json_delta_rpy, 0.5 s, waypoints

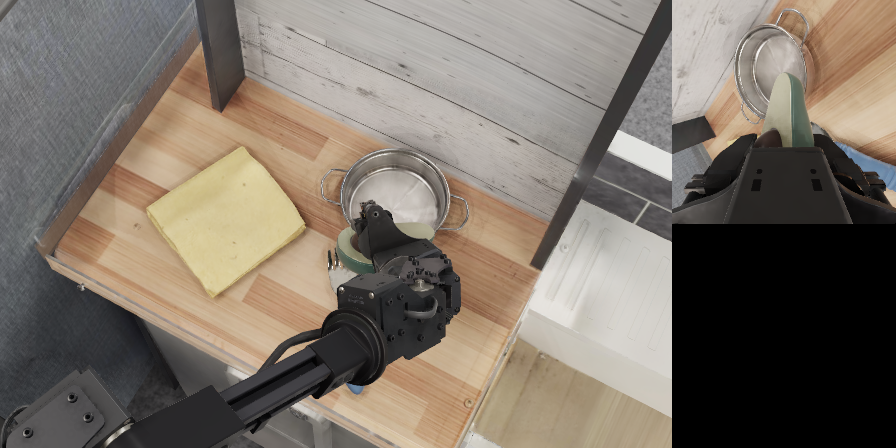R 309 -25 85, 41 42 -81, -55 -59 -59, 40. Camera 31 -142 843, 35 19 -92, 48 -88 0

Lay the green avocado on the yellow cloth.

{"arm": {"position": {"x": -17.1, "y": 87.8, "z": -4.1}, "rotation": {"roll": 0.4, "pitch": 0.9, "yaw": 8.4}, "grip": 0.00}}
